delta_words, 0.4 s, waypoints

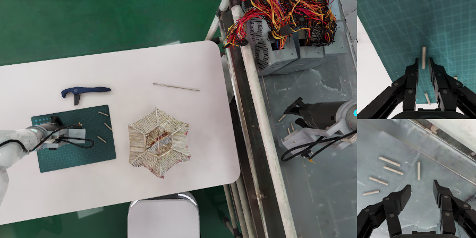R 381 606 54, 10 99 10, -69 0 72, 35. L -384 849 18, -14 98 11, -6 11 -99, 15. Camera 865, 7 100 7, 100 -7 0

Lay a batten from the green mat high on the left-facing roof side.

R left 1 away 1 tipaway 0 close 1 L right 4 tipaway 0 close 13
